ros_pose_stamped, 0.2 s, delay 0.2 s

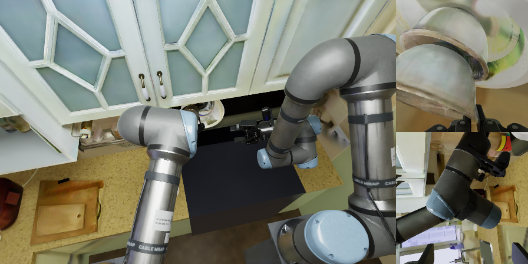R 436 -208 784, 24 92 -32, -9 -30 -95, 88. L 750 -99 633, 83 -21 -51, 5 95 -31, 11. Camera -2 26 1561, 52 -11 -85, -20 -98 0
right_pose: {position: {x: 0.4357, y: -0.2075, z: 0.7840}, orientation: {x: -0.804, y: 0.107, z: -0.073, w: 0.580}}
right_gripper: {position: 0.0876}
left_pose: {position: {x: 0.7500, y: -0.0995, z: 0.6331}, orientation: {x: -0.053, y: 0.868, z: -0.149, w: 0.470}}
left_gripper: {position: 0.0106}

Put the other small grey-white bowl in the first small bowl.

right_pose: {position: {x: 0.4356, y: -0.2076, z: 0.7841}, orientation: {x: -0.804, y: 0.107, z: -0.073, w: 0.580}}
left_pose: {position: {x: 0.7628, y: -0.1011, z: 0.6031}, orientation: {x: -0.054, y: 0.880, z: -0.142, w: 0.449}}
left_gripper: {position: 0.0000}
